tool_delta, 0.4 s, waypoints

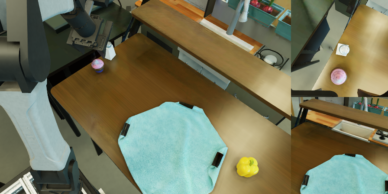R -174 519 517, 12 91 39, 96 0 -29, 73. Camera 619, 0 83 55, 100 0 0

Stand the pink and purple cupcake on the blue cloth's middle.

R495494521500501499501
